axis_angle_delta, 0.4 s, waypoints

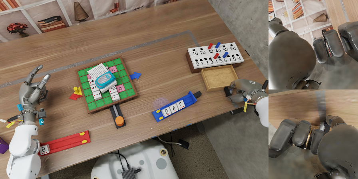R 344 -517 22, 0 0 -100, -66 75 0, 8, tips -55 -154 226, -55 -169 227, -30 -138 133, -6 -138 135, 8 -150 123. L 646 203 150, 39 -92 9, 82 31 -48, 94, tips -80 113 220, -84 227 218, -35 150 122, -17 156 123, 5 158 114. Camera 173 11 783, 41 -15 -90, -35 -94 0

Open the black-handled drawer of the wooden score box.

right position: -0.1 -0.1 0.1; rotation: -0.90 -0.41 0.12 0.1; gripper: 3.0; thumb: -0.6 0.9 0.4; index: -0.3 -1.0 0.3
